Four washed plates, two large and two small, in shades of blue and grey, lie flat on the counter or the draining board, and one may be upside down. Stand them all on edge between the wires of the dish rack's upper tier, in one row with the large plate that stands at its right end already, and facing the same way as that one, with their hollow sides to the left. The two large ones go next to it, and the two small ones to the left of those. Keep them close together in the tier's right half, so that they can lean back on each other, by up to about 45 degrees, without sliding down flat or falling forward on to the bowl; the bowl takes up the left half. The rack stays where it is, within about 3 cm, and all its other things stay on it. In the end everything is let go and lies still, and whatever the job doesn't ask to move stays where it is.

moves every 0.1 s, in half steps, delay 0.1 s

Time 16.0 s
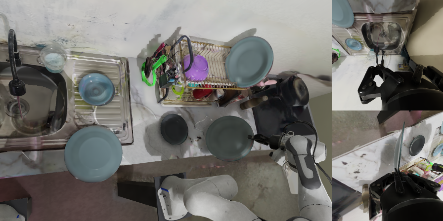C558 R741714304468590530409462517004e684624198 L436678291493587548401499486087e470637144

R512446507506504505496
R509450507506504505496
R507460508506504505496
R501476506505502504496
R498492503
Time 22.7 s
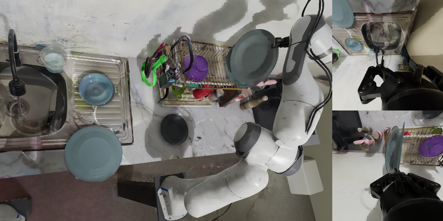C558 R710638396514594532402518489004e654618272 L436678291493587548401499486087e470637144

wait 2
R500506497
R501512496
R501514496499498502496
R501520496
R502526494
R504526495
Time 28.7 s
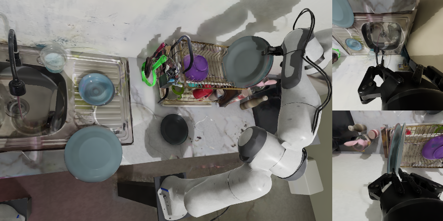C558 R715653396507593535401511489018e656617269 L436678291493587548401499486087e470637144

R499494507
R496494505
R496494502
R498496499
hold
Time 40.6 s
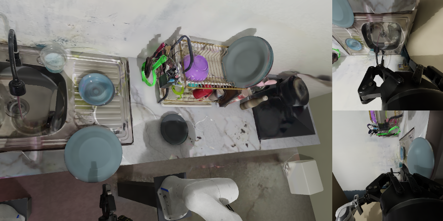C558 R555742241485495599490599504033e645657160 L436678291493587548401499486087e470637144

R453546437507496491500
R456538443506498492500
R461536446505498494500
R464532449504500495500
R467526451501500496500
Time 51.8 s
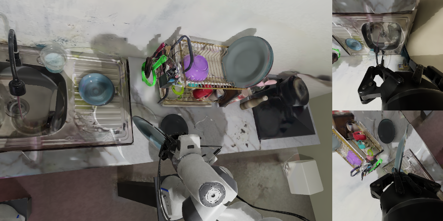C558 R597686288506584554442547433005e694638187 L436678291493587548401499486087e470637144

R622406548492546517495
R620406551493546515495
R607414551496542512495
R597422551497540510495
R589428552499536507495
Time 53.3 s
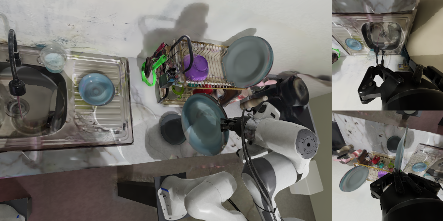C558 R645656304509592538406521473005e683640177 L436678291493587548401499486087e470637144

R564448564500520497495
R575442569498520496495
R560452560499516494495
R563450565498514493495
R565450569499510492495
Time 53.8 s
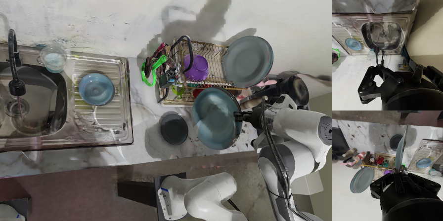C558 R656650311509593537403517481005e680635180 L436678291493587548401499486087e470637144

R575446577499508492495
R560454565499508492495
R561454571499508492495
R563452575500506490495
R571448584500506490495
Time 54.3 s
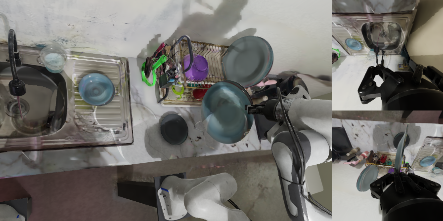C558 R666644317509593536403516482005e679630185 L436678291493587548401499486087e470637144

R557456573500506490495
R558454581500506490495
R559454587502506491495
R567450596503506490495
R553458585503506490495
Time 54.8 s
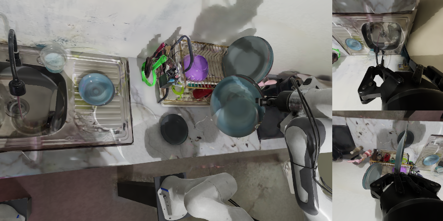C558 R676639325509593535403516482004e678625192 L436678291493587548401499486087e470637144

R552458592503506490495
R552458599503506490495
R557454609503506490495
R544460596502506491495
R542462602502504491495
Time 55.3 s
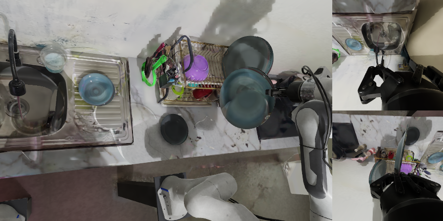C558 R687634335510593535403517483004e676619201 L436678291493587548401499486087e470637144

R540462608503504492495
R542462617503504492495
R529466602504504495495
R527470608502504494495
R526472615502502494495
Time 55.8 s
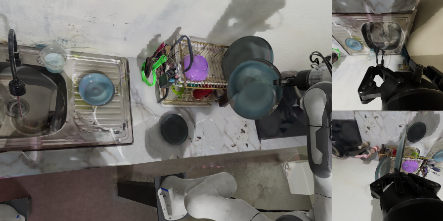C558 R695631345512593534403518483004e674615212 L436678291493587548401499486087e470637144

R531472626502502494495
R523476610503504492495
R522480614503504492495
R517484620503504492495
R521486631503504492495
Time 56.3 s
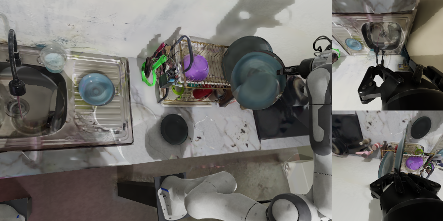C558 R701630358511594534403518483004e670611226 L436678291493587548401499486087e470637144

R517486610505504491495
R515494616503506490495
R510500620503504490495
R509504624503504490495
R510504610504504488495
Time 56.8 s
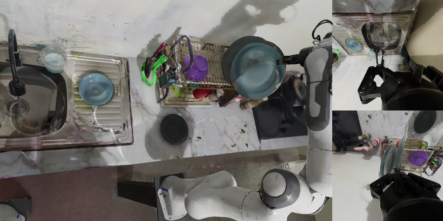C558 R705631372509594534403516482004e665610241 L436678291493587548401499486087e470637144

R511508603503506487495
R509510591501506488495
R508510583503506490495
R509510576503506490495
R508510570503506490495
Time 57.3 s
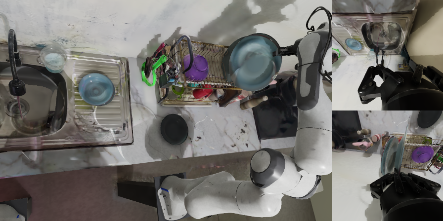C558 R705634383510594534403517482004e659611253 L436678291493587548401499486087e470637144

R508508565503506490495
R509508560505506491495
R508506557503506492495
R508508555503504492495
R508508555503504492495
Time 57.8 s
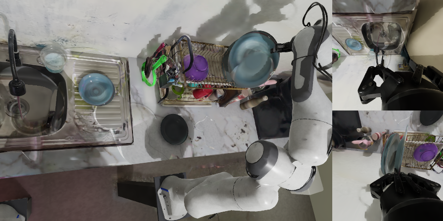C558 R705636388511593534403518482004e657613259 L436678291493587548401499486087e470637144

R507506549503504492495
R505504545503506492495
R505502539503506492495
R503500538503506492495
R504500537503506492495
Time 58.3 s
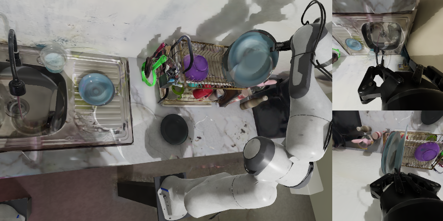C558 R706637390512593534403519482004e657614261 L436678291493587548401499486087e470637144

R503500535503506492495
R502502532502506494495
R501504524502504497495
R500504516
R501500506
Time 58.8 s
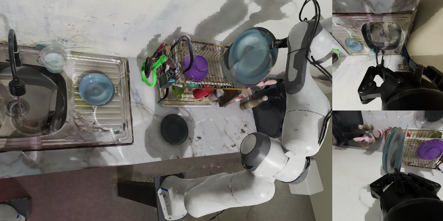C558 R706637394515593535404522483004e656615265 L436678291493587548401499486087e470637144

R500496497
R498494493
R495496493
R493498492
R492500494
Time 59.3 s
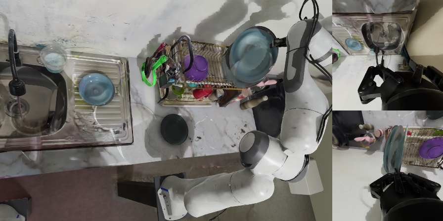C558 R707637395516592535404523485004e655615266 L436678291493587548401499486087e470637144

R493502492
R496502492
R498504493
R498506493
R498508493
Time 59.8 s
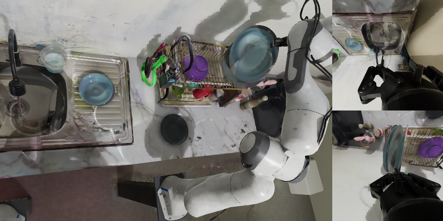C558 R706636395515592536404522485004e656615265 L436678291493587548401499486087e470637144

R498508496
R500504497
hold
hold
hold
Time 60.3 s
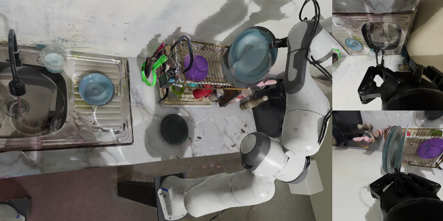C558 R706637394515592535404521484004e656615265 L436678291493587548401499486087e470637144

R501504498
R501512498
R502514497
R502518497
R504518498
R504516501
R503516502
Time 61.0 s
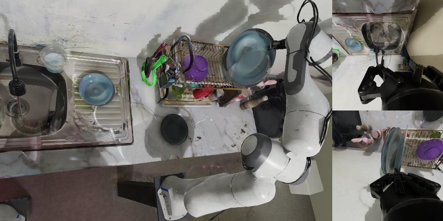C558 R706640393513593534403520484004e656614264 L436678291493587548401499486087e470637144

R503516502
R503514502
R503516502
R503516502
R502514504
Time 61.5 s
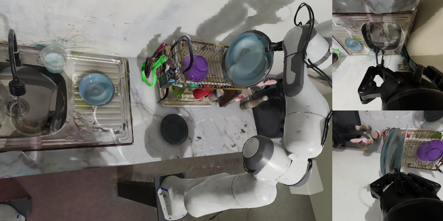C558 R706643393513593534403520483004e656614262 L436678291493587548401499486087e470637144

R502516504
R502516504
R502514504
R502516504
R502516504
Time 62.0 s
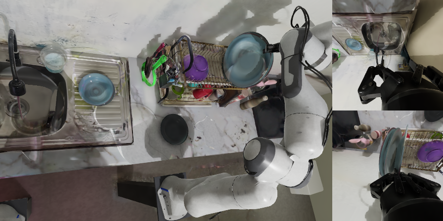C558 R706646393513593534403520483004e657613261 L436678291493587548401499486087e470637144

R502514504
R500516503
R500516503
R500516503
R499516502
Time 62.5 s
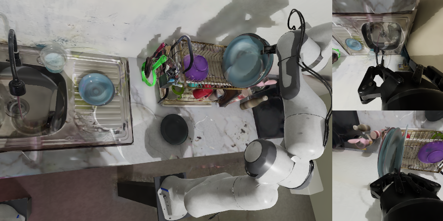C558 R706649393514593534403520483004e657613259 L436678291493587548401499486087e470637144

R499516502
R498516503
R498518503
R498518503
R499516502
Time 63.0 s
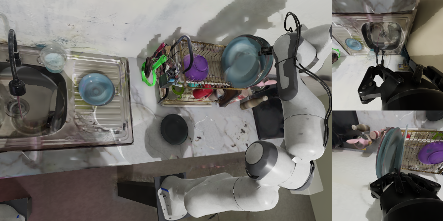C558 R705653393514593534404520483004e657613258 L436678291493587548401499486087e470637144

R499516502
R500516503
R500520503
R500520503
R500520503
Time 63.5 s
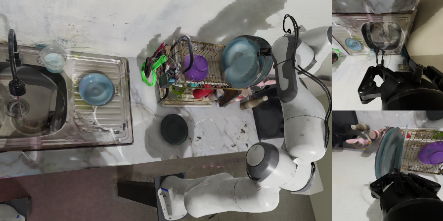C558 R705654392514593535404520483004e657612257 L436678291493587548401499486087e470637144

R499520504
R499520504
R499520504
R499520504
R499520504
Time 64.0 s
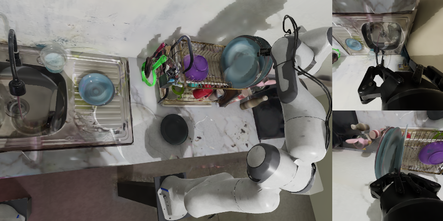C558 R705654392514592536404521484004e658612257 L436678291493587548401499486087e470637144

R500520503
R502520501
R502520501
R502520501
R503520500
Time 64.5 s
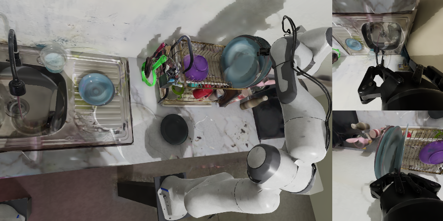C558 R705654393515592536404522484005e658612256 L436678291493587548401499486087e470637144

R509518502496502505495
R514516501497502508495
R518514504495500509495
R522510505496500512495
R522508507496498512495
R524504509494496511495
R517504511494496508495
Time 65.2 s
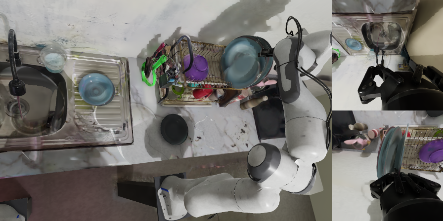C558 R707654392510592537402517486005e658612257 L436678291493587548401499486087e470637144

R510502510492494504514
R505500509493494502513
R504500508494494501512
R507498508494494501500
R508498506494494501500
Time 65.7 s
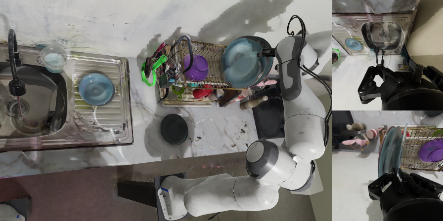C558 R708655393508593536402514486018e658613259 L436678291493587548401499486087e470637144

R508498506496496499500
R508496506
R503496505
R502496501
R501496498
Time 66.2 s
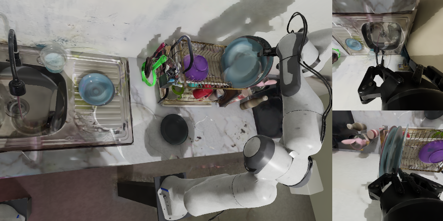C558 R709655394508594534402514484018e657614262 L436678291493587548401499486087e470637144

R501496498
R501496496
R500498497
R498498496
R497500498
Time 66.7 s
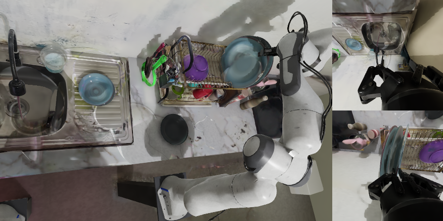C558 R710655394508594534402514484018e657614262 L436678291493587548401499486087e470637144

R497500498
R497498498
R497500498
R497500498
R497500498
R497500498
R497502498
R497502498
R496504499
R496504499
R496504499
R496504499
R498504499
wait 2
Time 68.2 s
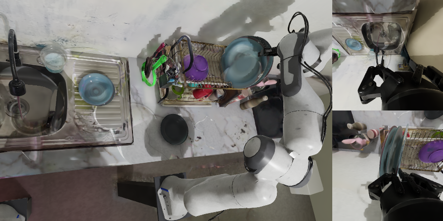C558 R709654394507593535402514484018e657614262 L436678291493587548401499486087e470637144

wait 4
R501486498
R501472496
R500444490
R501418483
R495418458
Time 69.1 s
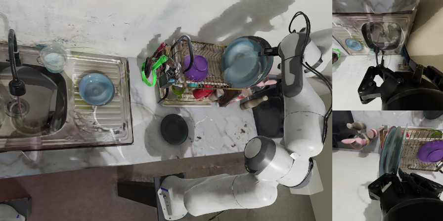C558 R708652393506593535402513483018e658613260 L436678291493587548401499486087e470637144

R491428434
R489450427
R482482417
R478510409
R473532402
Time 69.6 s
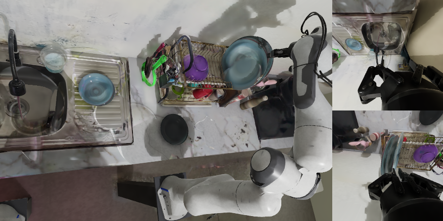C558 R707641383508593535403515483018e660611251 L436678291493587548401499486087e470637144

R477528426
R478538431501500508500
R479548433499500512500
R483560428496500515500
R489546446499502512500
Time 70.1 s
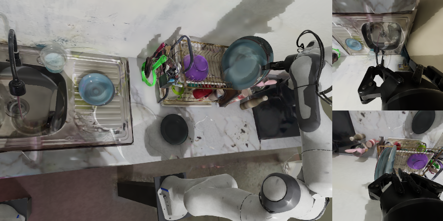C558 R702647369503595532402510481018e665610235 L436678291493587548401499486087e470637144

R491550447498502516500
R491558447495502519500
R490570441493500525500
R493556457494500521500
R493560457493498525500
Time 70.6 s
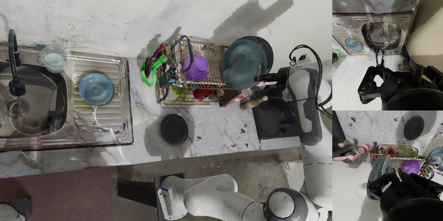C558 R698657358493596528402499479018e668611226 L436678291493587548401499486087e470637144

R492564455492496527500
R490576451491494531500
R495558461493496525500e525508484
R496560463493496525516e526508487
R491564463493494528516
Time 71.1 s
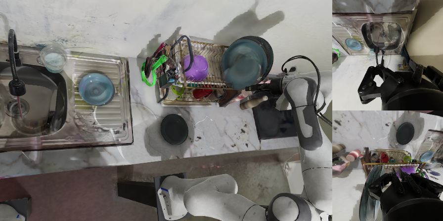C558 R696669351480595523404485478019e671612222 L436678291493587548401499486087e470637144

R485572460491494531512
R485582460490492533500
R486586463490492533500
R487588464491492534500
R495564478493496525500
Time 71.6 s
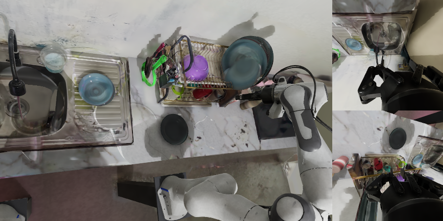C558 R693684343463592516409468475033e674613221 L436678291493587548401499486087e470637144

R496564482493496525500
R497568485492496527500
R496582482489494530500
R504566488491496521500
R507570491490496520500
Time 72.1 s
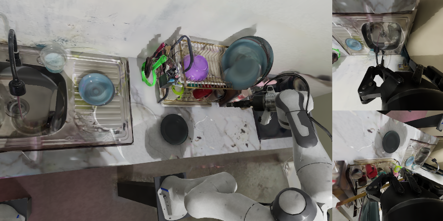C558 R689696338449585511416453474033e676613223 L436678291493587548401499486087e470637144

R506572492490496523500
R505584491490496525500
R512568494491498518500
R517572495490496515500
R515574497489496514500
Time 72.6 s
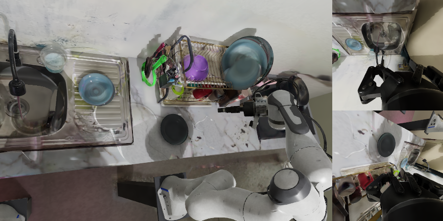C558 R685711333433574504428436474033e673612238 L436678291493587548401499486087e470637144

R520586498488494516500
R532576505489494504500
R536588506486492504500
R529592505487490510500
R525594504489490517500
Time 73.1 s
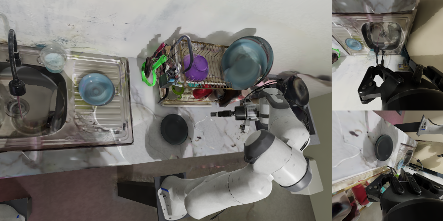C558 R682723330423564499438426476033e659616265 L436678291493587548401499486087e470637144

R528572507492494514500
R525574507493496512500
R523576510494496511500
R519578512497496510500
R520564513497496508500
